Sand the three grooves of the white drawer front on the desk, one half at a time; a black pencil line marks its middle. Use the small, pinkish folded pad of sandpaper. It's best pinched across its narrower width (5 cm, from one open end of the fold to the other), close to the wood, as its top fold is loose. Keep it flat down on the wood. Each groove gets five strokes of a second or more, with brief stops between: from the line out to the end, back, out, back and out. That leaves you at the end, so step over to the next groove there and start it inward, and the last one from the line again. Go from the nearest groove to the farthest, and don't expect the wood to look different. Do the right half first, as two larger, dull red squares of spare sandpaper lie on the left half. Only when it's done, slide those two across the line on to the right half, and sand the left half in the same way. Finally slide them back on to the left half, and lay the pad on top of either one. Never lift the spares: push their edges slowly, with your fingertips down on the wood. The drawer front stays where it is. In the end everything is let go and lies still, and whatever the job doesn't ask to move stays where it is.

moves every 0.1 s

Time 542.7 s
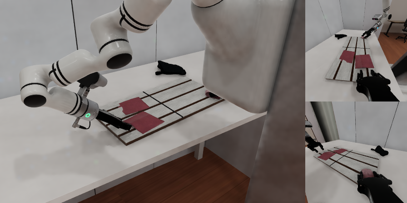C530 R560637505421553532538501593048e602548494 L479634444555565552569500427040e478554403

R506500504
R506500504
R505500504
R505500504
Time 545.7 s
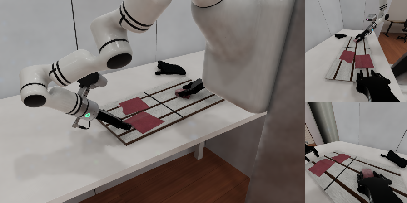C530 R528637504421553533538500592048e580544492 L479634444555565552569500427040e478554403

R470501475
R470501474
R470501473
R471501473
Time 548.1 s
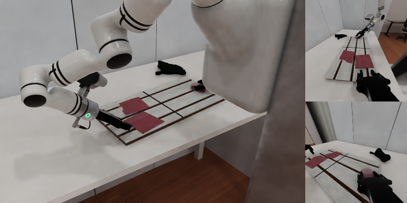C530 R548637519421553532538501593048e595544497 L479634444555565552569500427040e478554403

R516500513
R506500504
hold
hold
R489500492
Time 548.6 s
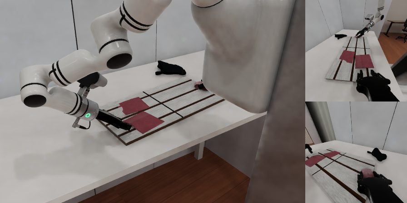C530 R551637521422553532538500592048e596544498 L479634444555565552569500427040e478554403

R479500484
R470500476
R469500475e471501492
R469500474e470501490
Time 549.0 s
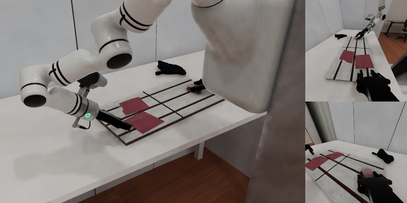C530 R541637514422553533539500592048e589544496 L479634444555565552569500427040e478554403

R467500473
R467500473
R469500474
R470500474
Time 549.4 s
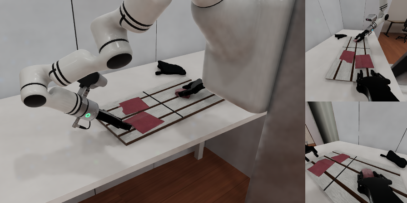C530 R528637504422553533538500592048e580544492 L479634444555565552569500427040e478554403

R470500474
R470500474
R470500474
R470500474
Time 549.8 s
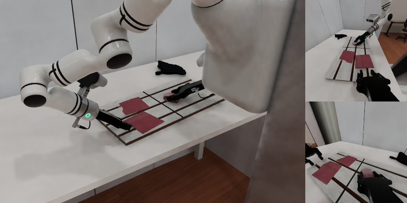C530 R517637495422553533539500592048e573544487 L479634444555565552569500427040e478554403

R475500478
R481501482
R490501491e502502500
R496500495e505501503
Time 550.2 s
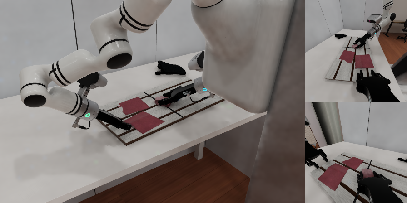C530 R510637490421553532538500593048e570545485 L479634444555565552569500427040e478554403

R502501501
hold
R513500509
R524500518
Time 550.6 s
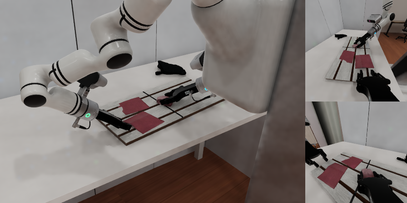C530 R513637491421553531537501593048e572545486 L479634444555565552569500427040e478554403

R530500525
R530500525
R530500525
R529500525
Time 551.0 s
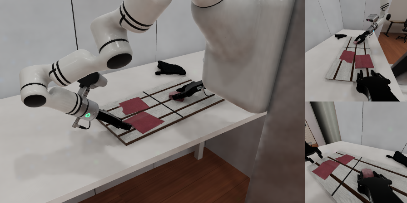C530 R525637500421553531537501593048e579544492 L479634444555565552569500427040e478554403

R530500526
R530500526
R530500525
R530500525
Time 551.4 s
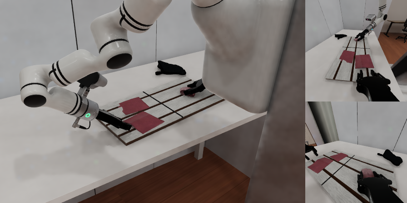C530 R537637510421553531537501593048e587544495 L479634444555565552569500427040e478554403

R530500525
R530500525
R529500523
R528500522
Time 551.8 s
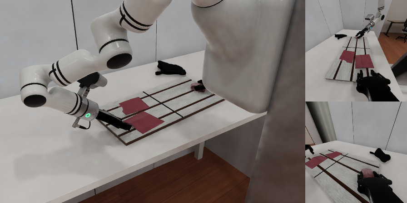C530 R548637519421553532538501593048e595544497 L479634444555565552569500427040e478554403

R516500513
R506500504
hold
hold
R489500491
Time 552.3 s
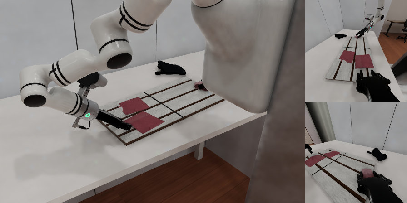C530 R551637521422553533538500592048e596544497 L479634444555565552569500427040e478554403

R478500483
R470500476
R469500475e471501492
R469500475e470501490
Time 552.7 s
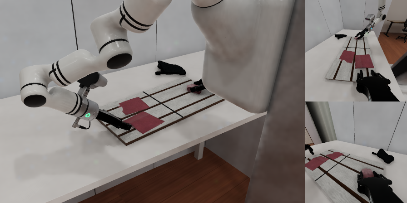C530 R541637514422553533539500592048e589544496 L479634444555565552569500427040e478554403

R467500473
R467500473
R469500474
R470500474
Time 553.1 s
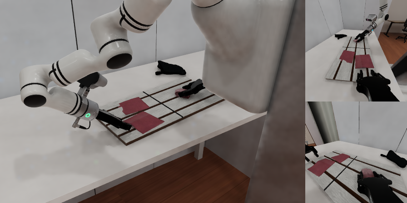C530 R528637504422553533538500592048e580544492 L479634444555565552569500427040e478554403

R469500474
R472500476
R482500483
R485500487
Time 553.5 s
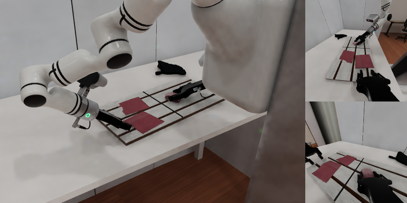C530 R520637497421553532538500592048e574544488 L479634444555565552569500427040e478554403

R485500488
R485500486e499501498
R488500489e502501500
R492500494
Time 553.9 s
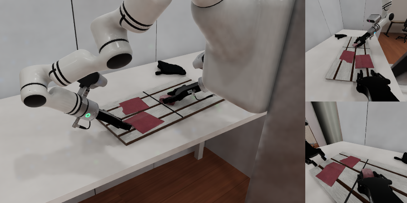C530 R514637493421553532538500593048e573545487 L479634444555565552569500427040e478554403

R494500496
R494500495
R494500494
R494500494e506502502
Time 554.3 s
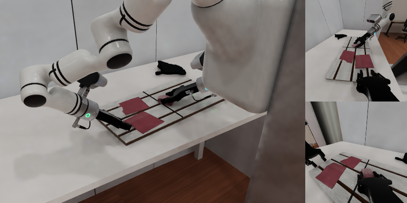C530 R512637491421553532538500593048e572545486 L479634444555565552569500427040e478554403

R494500494e507502503
R497501499
R498500500
hold
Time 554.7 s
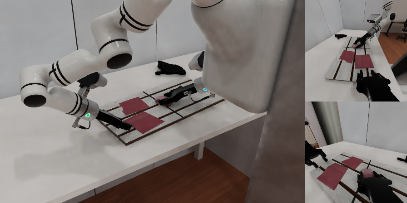C530 R510637490421553532538500593048e574546487 L479634444555565552569500427040e478554403

hold
hold
hold
R495497504
R491495510
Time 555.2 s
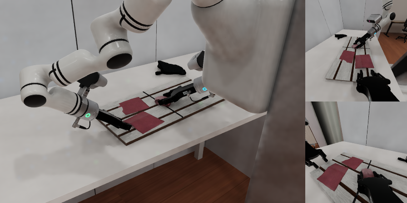C530 R509637490421553532538501593048e573545487 L479634444555565552569500427040e478554403

R484495522
R479496530
R477496532
R481499525
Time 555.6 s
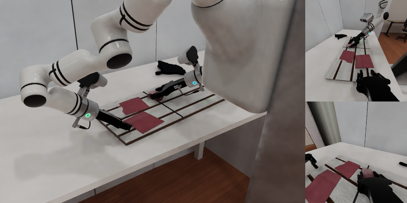C530 R502637500422553532538501592048e571541489 L479634444555565552569500427040e478554403

R485501520
R492502511
R496502504
R499502499
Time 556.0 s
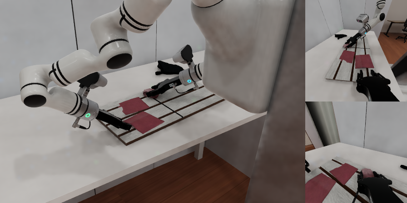C530 R499637505421553532538500593048e571541489 L479634444555565552569500427040e478554403

Re505502502
R512500509e512500509
R525501521
R532500529
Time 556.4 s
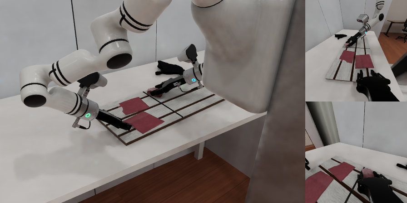C530 R504637508421553531537501593048e575541492 L479634444555565552569500427040e478554403

R532500527
R531500527
R531500526
R531500527
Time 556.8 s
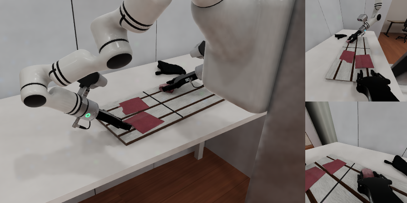C530 R514637516421553531537501593048e582540496 L479634444555565552569500427040e478554403

R531500527
R532500527
R532500526e513500504
R532500526e512501503
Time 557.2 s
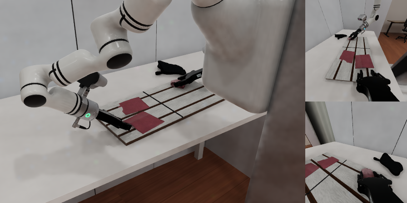C530 R528637527421553531538501593048e589540499 L479634444555565552569500427040e478554403

R529500525
R529500523
R529500522
R518500514
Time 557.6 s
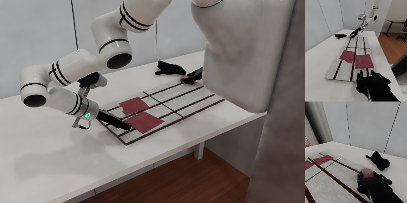C530 R538637535421553532538501593048e595541499 L479634444555565552569500427040e478554403

R508500506
hold
hold
R491500493
R481500485
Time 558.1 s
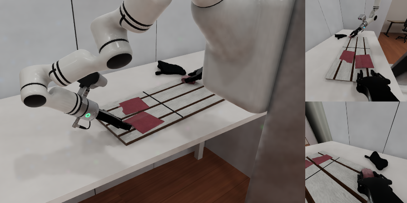C530 R538637535422553533538500592048e595541499 L479634444555565552569500427040e478554403

R471500477
R469500475
R469500475
R469500475e473499491
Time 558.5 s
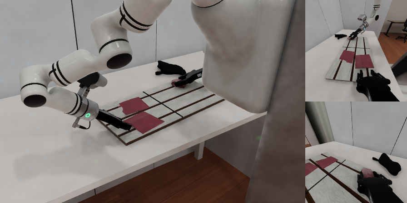C530 R526637526422553533538500592048e587540498 L479634444555565552569500427040e478554403

R469500475e472499489
R467500473
R468500473
R469500474
